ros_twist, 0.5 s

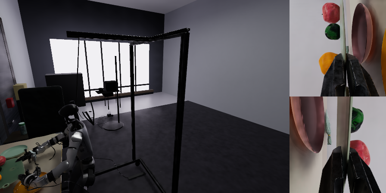R 434 -54 77, 78 62 -1, 0 2 100, 5. L 369 140 81, 70 -71 -1, 0 1 -100, 4. Camera -40 1221 850, -42 -87 -26, -90 44 0

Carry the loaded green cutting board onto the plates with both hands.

right_twist: {linear: {x: 0.000, y: 0.002, z: -0.036}, angular: {x: 0.01, y: 0.03, z: -0.01}}
right_gripper: {position: 0.000}
left_twist: {linear: {x: -0.001, y: 0.000, z: -0.032}, angular: {x: 0.01, y: 0.05, z: 0.00}}
left_gripper: {position: 0.000}
